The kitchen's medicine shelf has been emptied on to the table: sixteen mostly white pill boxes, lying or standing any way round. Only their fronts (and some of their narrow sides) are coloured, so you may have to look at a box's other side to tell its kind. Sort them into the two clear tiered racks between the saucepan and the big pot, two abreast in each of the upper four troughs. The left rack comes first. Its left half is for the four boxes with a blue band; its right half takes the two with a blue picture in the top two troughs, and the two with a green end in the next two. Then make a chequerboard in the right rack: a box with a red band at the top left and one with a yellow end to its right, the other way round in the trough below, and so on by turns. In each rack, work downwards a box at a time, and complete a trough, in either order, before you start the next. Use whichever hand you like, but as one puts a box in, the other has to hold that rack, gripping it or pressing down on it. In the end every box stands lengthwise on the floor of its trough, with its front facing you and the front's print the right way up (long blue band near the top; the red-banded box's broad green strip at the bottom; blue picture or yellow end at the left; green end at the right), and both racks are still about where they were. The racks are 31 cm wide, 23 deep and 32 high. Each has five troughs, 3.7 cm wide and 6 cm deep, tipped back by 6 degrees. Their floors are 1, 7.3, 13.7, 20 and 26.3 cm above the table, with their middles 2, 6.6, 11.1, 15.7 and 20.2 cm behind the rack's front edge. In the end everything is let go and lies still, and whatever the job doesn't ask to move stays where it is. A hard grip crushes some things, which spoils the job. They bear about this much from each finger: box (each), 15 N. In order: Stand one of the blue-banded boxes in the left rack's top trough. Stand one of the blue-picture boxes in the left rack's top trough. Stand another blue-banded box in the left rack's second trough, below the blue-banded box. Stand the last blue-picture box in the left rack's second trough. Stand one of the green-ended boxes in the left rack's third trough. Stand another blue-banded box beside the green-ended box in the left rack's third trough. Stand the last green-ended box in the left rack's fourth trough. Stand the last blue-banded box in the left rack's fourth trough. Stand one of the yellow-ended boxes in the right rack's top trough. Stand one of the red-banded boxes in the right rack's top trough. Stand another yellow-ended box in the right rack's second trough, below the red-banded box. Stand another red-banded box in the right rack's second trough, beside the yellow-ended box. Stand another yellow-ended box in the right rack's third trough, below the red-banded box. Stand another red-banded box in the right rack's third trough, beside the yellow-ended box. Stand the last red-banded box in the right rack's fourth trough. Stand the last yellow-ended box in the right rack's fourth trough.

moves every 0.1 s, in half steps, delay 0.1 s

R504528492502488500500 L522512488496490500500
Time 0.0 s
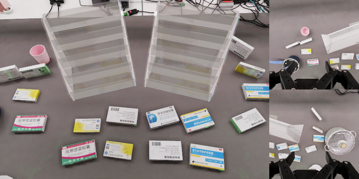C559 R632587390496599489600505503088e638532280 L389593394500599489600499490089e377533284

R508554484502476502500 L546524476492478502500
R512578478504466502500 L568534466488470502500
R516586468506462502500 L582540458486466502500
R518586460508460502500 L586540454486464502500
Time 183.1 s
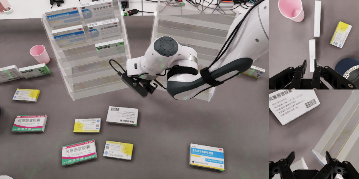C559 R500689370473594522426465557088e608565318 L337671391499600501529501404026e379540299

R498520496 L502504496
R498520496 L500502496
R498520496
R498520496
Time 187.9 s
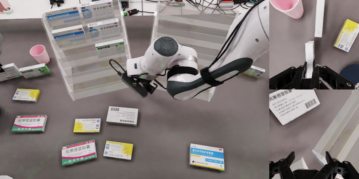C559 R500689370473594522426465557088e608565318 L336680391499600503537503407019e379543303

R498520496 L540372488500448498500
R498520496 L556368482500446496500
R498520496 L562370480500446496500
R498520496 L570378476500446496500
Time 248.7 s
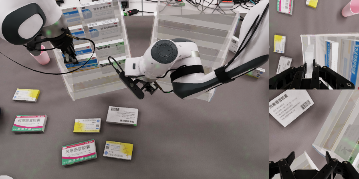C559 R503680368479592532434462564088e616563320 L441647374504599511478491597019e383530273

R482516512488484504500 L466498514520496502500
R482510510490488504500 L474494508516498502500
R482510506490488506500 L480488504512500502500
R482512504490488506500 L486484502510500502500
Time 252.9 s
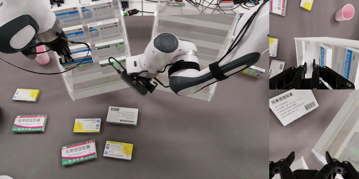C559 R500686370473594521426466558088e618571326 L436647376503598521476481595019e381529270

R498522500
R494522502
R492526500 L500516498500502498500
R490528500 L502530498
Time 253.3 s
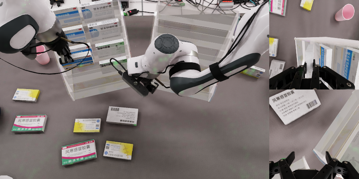C559 R502688370474594521426466558088e618571326 L436647376503598521476481595019e381529271

R488524500 L504544498502502496500
R486520500 L506554496502504494500
R488520500 L504542496
R488520500 L502538494
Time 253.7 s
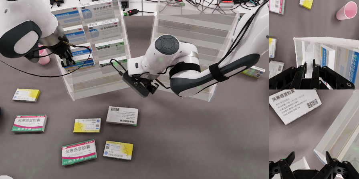C559 R501688370473594521426466558088e617571326 L436653376503598521476480595019e383530273

R488520500 L502532494
R490520502 L504528494
R492520502 L504522492
R492520502 L502520494
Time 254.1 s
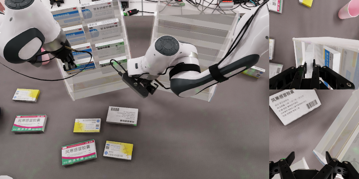C559 R501689369473594521426465558088e617572326 L436657376503598521476480595019e384531275

R494520502 L502520494
R494520502 L502520494
R494520502 L502522492
R494520502 L502524492
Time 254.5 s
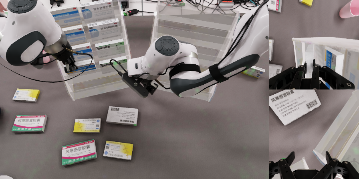C559 R501689369473594521426465558088e617572326 L437660376504598521477480595019e385531277

R494520502 L502518492
R494520502 L502512494
R494520502 L502506494
R494520502 L502502494
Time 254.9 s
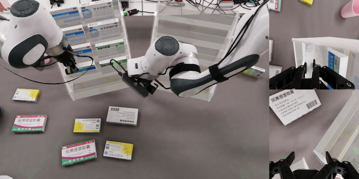C559 R501689369473594521426465558088e617572326 L437662376503598521477480595019e386532278

R494520502 L502502494
R494520502 L502502494
R494520502 L500502494
R494520502 L500502494
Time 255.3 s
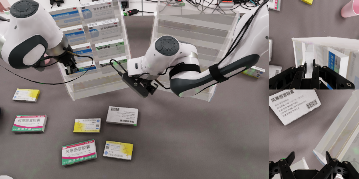C559 R501689369473594521426465558088e617572326 L437662376504598522477480595019e386532278

R494520502 L500500496
R494520502 L500498498
R494520502 L500496498
R494520502 L500496498
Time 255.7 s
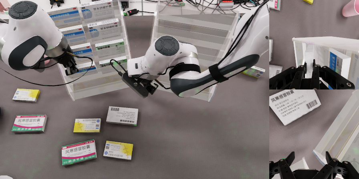C559 R501689369473594521426465558088e617572326 L437663375505598521477480595019e386532278

R494520502 L500496498
R494520502 L500496498
R494520502 L500496498
R494520502 L500496498
R494520502 L500496498
R494520502 L500496498
R494520502
R494520502
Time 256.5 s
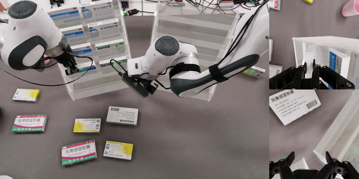C559 R501689369473594521426465558088e617572326 L437662376506597522477480595019e386531277

R494520502
R494520502
R494520502
R494520502
R494520502
R494520502 L498500500500500500507
R494520502 L500500500500500500507
R494520502 L500500500500500500506
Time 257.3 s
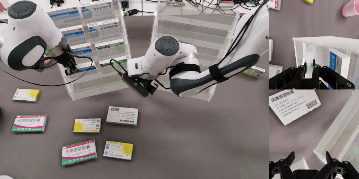C559 R501689369473594521426465558088e617572326 L437662375506597522477480595026e386531277

R494520502
R494520502
R494520502
R494520502
R494520502
R494520502
R494520502
R494520502
R494520502
R494520502 L492472492498502502500
R494520502 L484446482496504506500
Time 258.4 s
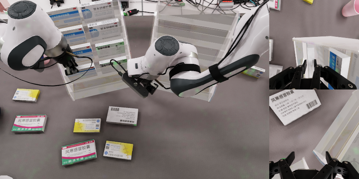C559 R501689369473594521426465558088e617572326 L437662375506598521477480595026e385531276

R494520502 L478424476496506508500
R494520502 L456430472492514514500
R494520502 L436446468488520522500
R494520502 L416476470486526528500
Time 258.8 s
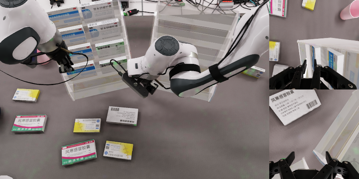C559 R501689369473594521426465558088e617572326 L433653370502599516483485597026e380529271

R494520502 L406498476484526530500
R494520502 L402516484484528530500
R494520502 L400526488482528530500
R494492500496508500500 L400532494484524528500
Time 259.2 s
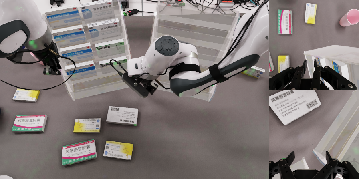C559 R501689369473594521426465558088e617572326 L422653365493600507497493600026e377529268

R494464500492514502500 L400538500486522526500
R496456494484528504500 L400544508492514520500
R500450492480538506500 L400550512498508514500
R506452490478546504500 L402554514500504510500
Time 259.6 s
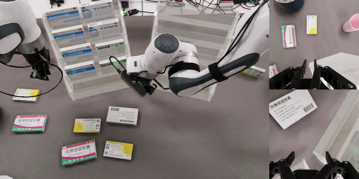C559 R499685368471594518433467567088e618571325 L408658361485599499507502600026e376529269

R512456484476548502500 L404556518504504508500
R516462478474548502500 L406558520504504508500
R518464474474548500500 L408560522506502508500
R520466470474548500500 L410562522506502506500
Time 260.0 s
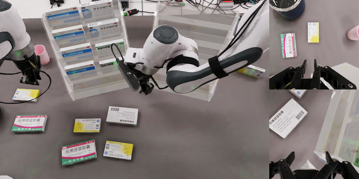C559 R499681366472595513453475584088e618568324 L395666360484599499507502600026e375529270

R522466468474550500500 L412564524504504506500
R522466466474550498500 L412566522504504506500
R524466466474548498500 L412566522504504508500
R522468468476548496500 L414570522504504508500
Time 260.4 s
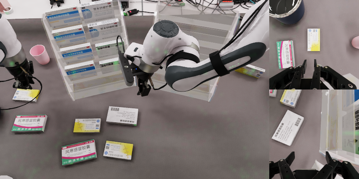C559 R499678362473596507476486596088e619566323 L384674361484599500507502600026e376530275

R522472472476548496500 L416572522504504506500
R522474474476550494500 L424580520502504506500
R520476476474550494500 L432588520502504506500
R518474476474548494500 L452568518502502506500
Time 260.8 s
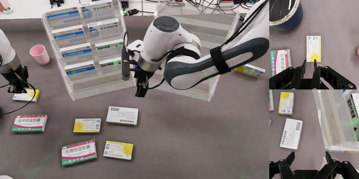C559 R500676358474597501501499600088e619564321 L374683361484599500507501600026e377532281

R516474476476548494500 L470546516502502506500
R516474476476548494500 L482526518502502506500
R516474476476548492500 L488510520
R516474474476548492500 L488504522
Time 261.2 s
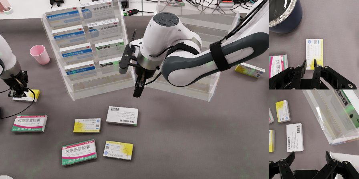C559 R501674355475597495526511596088e619562320 L372689361483598500507502600026e379534287

R514474474476548490500 L488504522
R514474474476548490500 L488506518
R512474474476548490500 L488508512
R512474474476548488500 L492510508
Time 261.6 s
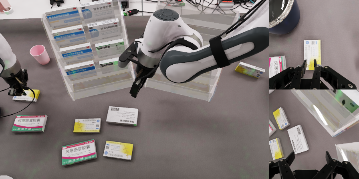C559 R502673352476597489549522584088e619561319 L371688363482598501509500600026e380534288

R512474474476548488500 L496508504
R510474476478548486500 L500504502
R510474478478548486500
R510476478478548486500 L504498498
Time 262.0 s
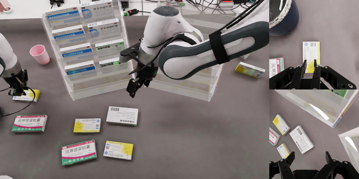C559 R503671349477596483570528566088e619559318 L370690364480598501508500600026e380535289

R508476480478546484500 L504496498
R508476480478546484500 L504496498
R508474482478546484500 L504496498
R506472482478546482500 L502496498
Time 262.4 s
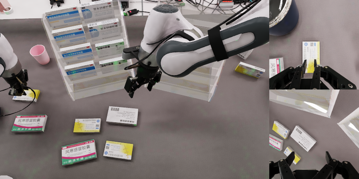C559 R504670345479595477585529544088e618557316 L370690364480598501508500600026e380535289

R504472484478546482500 L502496498
R504472484478546482500 L500496498
R502472484478546482500 L500496498
R504470482478546480500 L500496498
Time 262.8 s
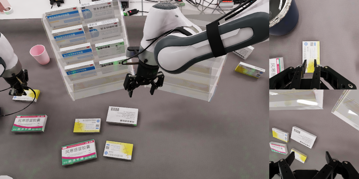C559 R505668342480594472595525518088e617556314 L370690364480598501508500600026e380535289

R504470482478546480500 L502496498
R504468480480546480500 L502496498
R504466478480544478500 L502496498
R506462476480544478500 L502496498
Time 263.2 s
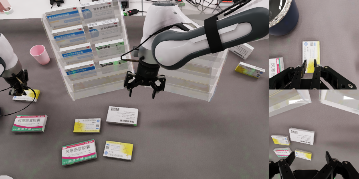C559 R505666340482593467598518495088e616555313 L370690364480598501508500600026e380535289

R506460474478544478500 L500498496
R508456476478544478500 L500498496
R510456476478544476500 L500500494
R512456480480544476500 L500500494
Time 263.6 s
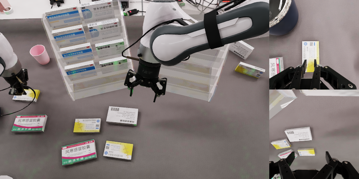C559 R507663335484590461595503468088e615553310 L370689364481598502508500600026e380535289

R512454480480544476500 L500500494
R512452484480542476500 L500500494
R514450488480542474500 L500500496
R514450496480542474500
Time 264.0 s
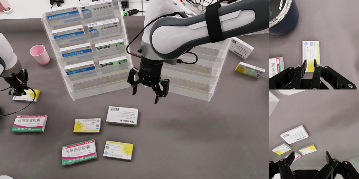C559 R509659333485589456586490450088e615551308 L370689364481598501508500600026e380535289

R514452502480542474500
R514454508478542474500
R512456512478542474500
R508460514478542474500
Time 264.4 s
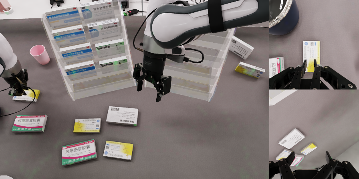C559 R512654334487586451568471432088e615550307 L370689364481598501508500600026e380535289

R504464514478540472500
R502468512478540472500
R496472510478540472500
R492478510478538474500
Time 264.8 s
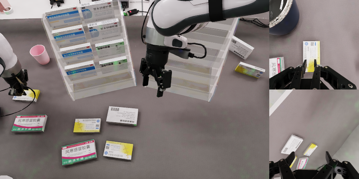C559 R515651337489584447549458423088e614551307 L370689363481598501508500600026e380535289

R492480512478536474500
R490484508480528482500
R488484510480528480500
R490484510480530478500
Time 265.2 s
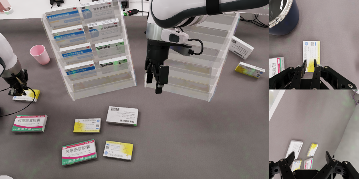C559 R516650339490582443528448419088e613552309 L370689363481598501508500600026e380535289

R488484508482524482500
R486484504486514490500
R484486500490506498500
R486486498492502500500
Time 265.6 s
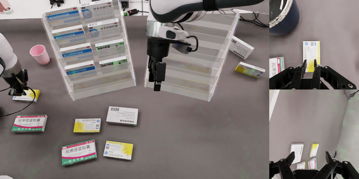C559 R516649340491580441514442420088e611554310 L370689363481598501508500600026e380535289

R486486496492502500500
R488486496492500500500
R488490498
R492496500
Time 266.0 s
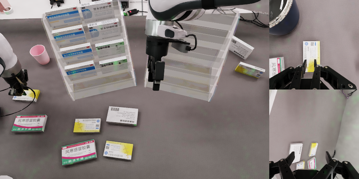C559 R515648340491578439513440421088e611556311 L370689363481598501508500600026e380535289

R496500502
hold
hold
hold
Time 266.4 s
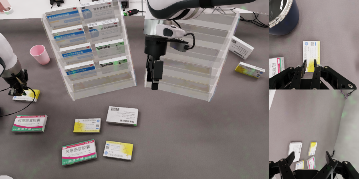C559 R515648340491577437513439422088e610557312 L370689363481598501508500600026e380535289

hold
hold
hold
hold
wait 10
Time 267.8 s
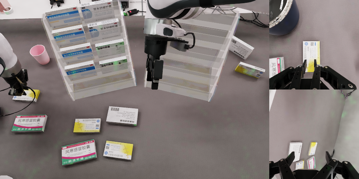C559 R515647340491578438513439422088e610557312 L370689363481598501508500600026e380535289

R504500502496512490500
R506498508492522480500
R506498508492522482500
R500498510494514490500
R496500510498506496500
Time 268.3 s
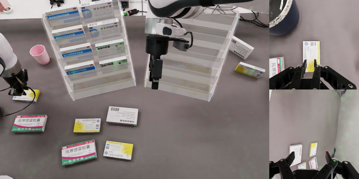C559 R516647340491576436501436423088e610557312 L370689363481598501508500600026e380535289

R494500508
R494500508
R494500508
R494500508
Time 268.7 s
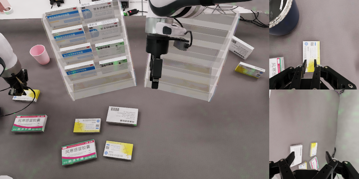C559 R516647340491576436500436423088e610557312 L370689363481598501508500600026e380535289

R494502506
R494504504
R496506502
R496506500
